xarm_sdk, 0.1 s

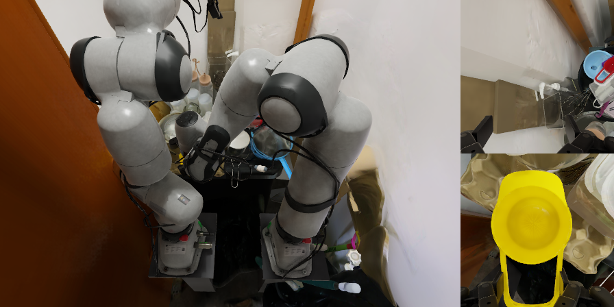R 233 162 113, 10 5 -99, 55 -83 1, 66. L 689 65 574, 53 -28 -80, -84 -8 -53, 89. Camera -309 -5 959, 60 3 -80, 2 -100 -2
right.set_servo_cartesian([232.7, 162.5, 112.7, 179.3, -6.7, 33.5])
right.set_gripper_position(622)
left.set_servo_cartesian([688.9, 65.2, 574.0, -146.5, -16.5, -95.0])
left.set_gripper_position(846)

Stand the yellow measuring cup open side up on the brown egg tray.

right.set_servo_cartesian([239.5, 165.4, 104.3, 180.1, -7.2, 34.7])
right.set_gripper_position(235)
left.set_servo_cartesian([689.0, 65.3, 574.1, -146.5, -16.5, -95.0])
left.set_gripper_position(850)
